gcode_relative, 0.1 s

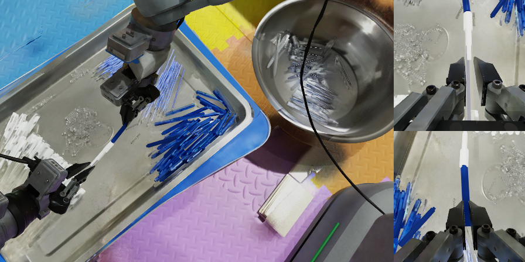R 553 68 74, -4 57 -82, 100 8 0, 7. L 549 185 75, 0 -68 -73, -100 0 -1, 11. Camera 324 125 734, 15 -20 -97, -78 -63 1

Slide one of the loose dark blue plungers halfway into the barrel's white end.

T1 G91 G1 X0.9 Y0.8 Z-0.9 A0.0 B0.0 C0.0 S0.0
T2 G91 G1 X0.4 Y0.3 Z-0.1 A0.0 B0.0 C0.0 S0.0
